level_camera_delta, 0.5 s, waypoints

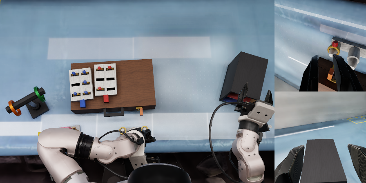R 346 724 205, 36 9 93, 93 -1 -36, 60. L 27 865 95, 35 88 31, -90 41 -15, 20. Camera 940, 0 96 27, 100 0 0

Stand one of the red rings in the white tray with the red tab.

R500500500500500500501 L496515490503512518501
